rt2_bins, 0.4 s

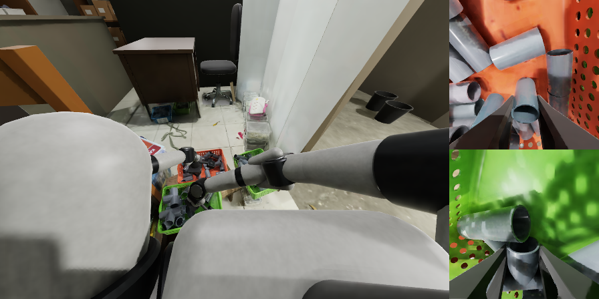R 345 183 35, 46 -2 -89, -65 67 -36, 38. L 486 217 48, 1 -1 -100, -100 0 -1, 29. Base. Camera 64 60 700, 69 -1 -72, 0 -100 1

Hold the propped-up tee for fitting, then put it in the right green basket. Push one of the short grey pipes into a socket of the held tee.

0 125 128 133 128 129 127 255 129 128 133 127 126 127 255 128 128 128
